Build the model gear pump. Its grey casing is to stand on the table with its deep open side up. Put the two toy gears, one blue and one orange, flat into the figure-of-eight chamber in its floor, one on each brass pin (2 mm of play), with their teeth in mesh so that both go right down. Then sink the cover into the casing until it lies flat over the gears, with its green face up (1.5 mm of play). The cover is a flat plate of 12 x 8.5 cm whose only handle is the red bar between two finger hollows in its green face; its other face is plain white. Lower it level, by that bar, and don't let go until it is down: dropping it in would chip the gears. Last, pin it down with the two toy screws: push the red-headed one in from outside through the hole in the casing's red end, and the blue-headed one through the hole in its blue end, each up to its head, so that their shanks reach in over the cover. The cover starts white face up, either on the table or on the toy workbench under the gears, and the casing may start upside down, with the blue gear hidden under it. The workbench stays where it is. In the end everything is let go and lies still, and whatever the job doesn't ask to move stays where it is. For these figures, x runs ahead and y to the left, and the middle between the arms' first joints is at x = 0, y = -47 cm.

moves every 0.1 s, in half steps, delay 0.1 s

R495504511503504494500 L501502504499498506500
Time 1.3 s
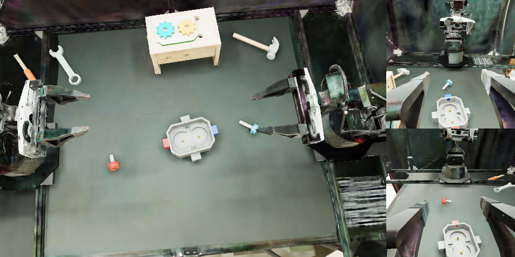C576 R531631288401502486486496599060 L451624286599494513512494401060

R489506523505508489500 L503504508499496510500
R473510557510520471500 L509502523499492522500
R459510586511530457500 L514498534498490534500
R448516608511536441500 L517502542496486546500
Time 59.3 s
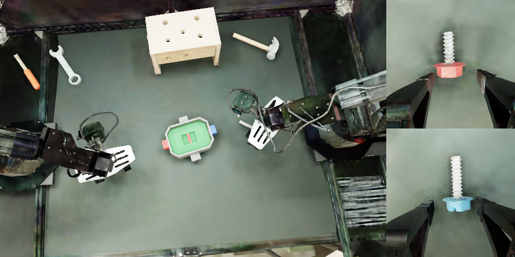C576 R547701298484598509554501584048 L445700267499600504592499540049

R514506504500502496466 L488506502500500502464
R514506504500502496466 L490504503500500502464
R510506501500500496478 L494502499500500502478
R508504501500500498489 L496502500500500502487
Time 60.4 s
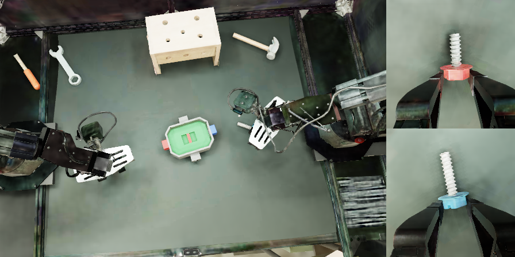C576 R548701298486599509554500584025 L443701267497600505592501540027

R486464500493486505490 L523462507501530490490
R473466505489474511490 L537468513506560483490
R465472510486464516490 L548474520509582479490
R460480511489456523490 L553486525515598478490
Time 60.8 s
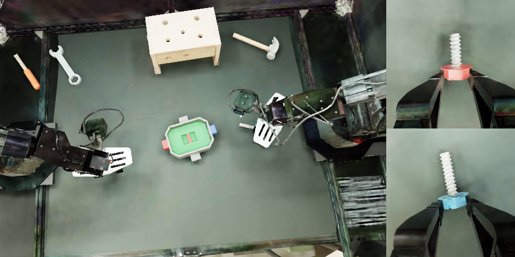C576 R549698298486599504541503591025 L445698268502600507599497514027

R458486511491452527490 L551494529519602478490
R462490511498448528490 L551496531523602479490
R466494514502448529490 L551496531525604481490
R466494514506450529490 L549496530528602483490
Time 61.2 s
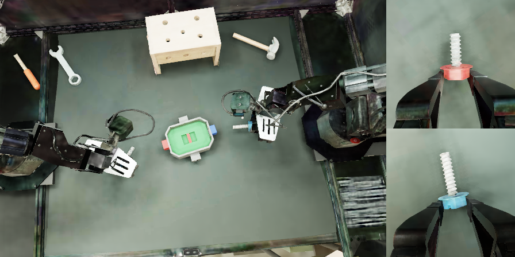C576 R544698300474596493506509599025 L452698272519598511586489449027

R466496514510454530490 L551496531530598484490
R465496510509466523490 L549498528526580487490
R463498505508478517490 L547500526521562491490
R462498501505490511490 L544502522513534494490
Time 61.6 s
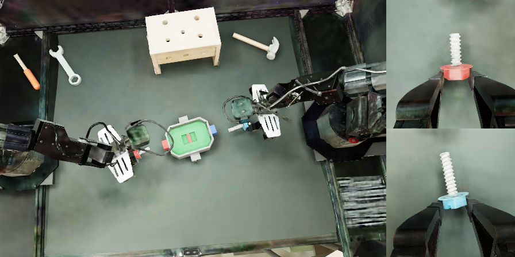C576 R539698301463592489476502597025 L459698277532594512543496410027

R460496497501498506490 L544498518507516493490
R460492497 L543492511501506492490
R466490496 L535490508501502494490
R474488499 L530488506
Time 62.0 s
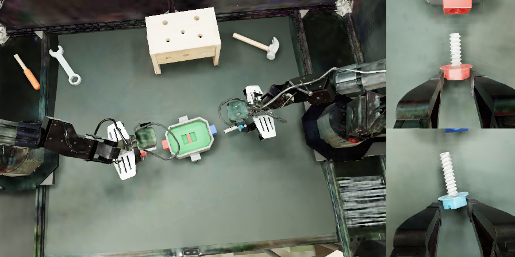C576 R536699301462592489473500596025 L463700279534593512532500405027

R478488499 L524488505
R480488501 L520488504
R482488500 L520488504
R480488501501500506490 L520488504
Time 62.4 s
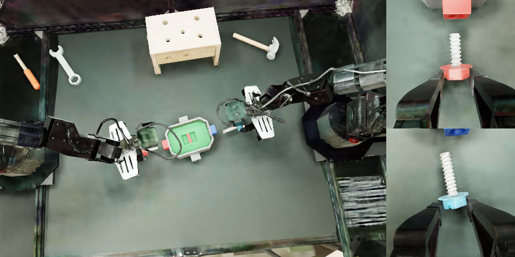C576 R535699301462592489473500596025 L464699279534593512532500405027

R482488500 L514492504
R486490500 L510494501
R492494499 L506496501
R496496501
